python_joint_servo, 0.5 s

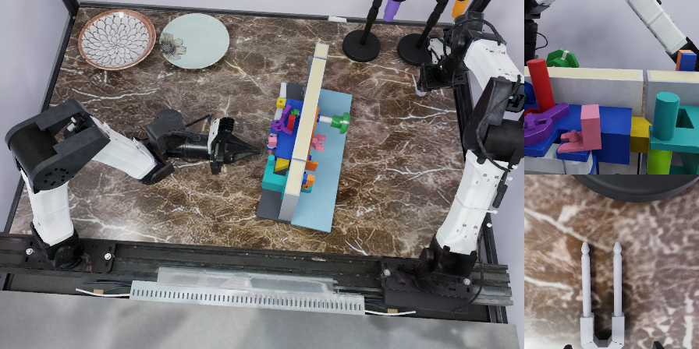R joints -4 132 107 -48 -4 -17, 510 -451 36, 28 4 -96, 17 -98 1, 42. L joints -46 113 40 72 44 0, 223 -2 152, -1 -100 0, -100 1 1, 0. Camera -156 -26 926, 39 1 -92, 6 -100 2
right.servo_j([-0.065, 2.312, 1.864, -0.838, -0.075, -0.297])
right.gripper.move(0.042)
left.servo_j([-0.808, 1.970, 0.699, 1.257, 0.770, 0.002])
left.gripper.move(0.000)

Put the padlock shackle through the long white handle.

right.servo_j([-0.054, 2.349, 1.859, -0.821, -0.067, -0.280])
